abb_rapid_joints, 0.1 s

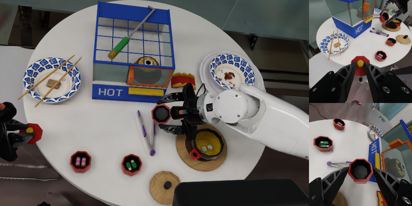R joints -41 -30 20 -111 9 19 34, 417 -79 107, 36 62 -70, 87 5 50, 55. L joints 39 4 -10 -110 -57 13 -28, 367 277 125, 41 -56 -72, -81 -59 -1, 16. Camera 5 141 856, 50 -23 -83, -13 -97 19
T_ROB_R: MoveAbsJ [-41.3,-30.5,19.7,-111.1,8.9,18.9,33.9], vmax, fine, tool0;
T_ROB_R: g_MoveTo 55.3;
T_ROB_L: MoveAbsJ [39.0,4.3,-10.2,-110.0,-57.3,12.6,-28.1], vmax, fine, tool0;
T_ROB_L: g_MoveTo 15.8;

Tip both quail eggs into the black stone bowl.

T_ROB_R: MoveAbsJ [-42.1,-35.7,20.5,-107.2,13.2,19.9,33.5], vmax, fine, tool0;
T_ROB_R: g_MoveTo 15.4;
T_ROB_L: g_MoveTo 0.0;
